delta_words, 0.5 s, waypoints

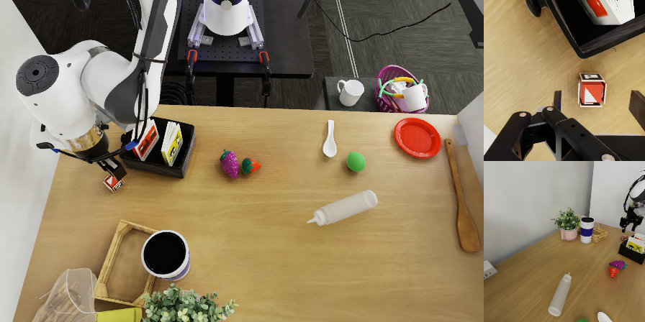R -288 751 342, 2 100 0, 78 -1 -63, 71. Camera 828, 4 90 44, 100 -5 0

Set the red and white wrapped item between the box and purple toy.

R left 7 down 5 near 13 cw 2 tipleft 1 close 1
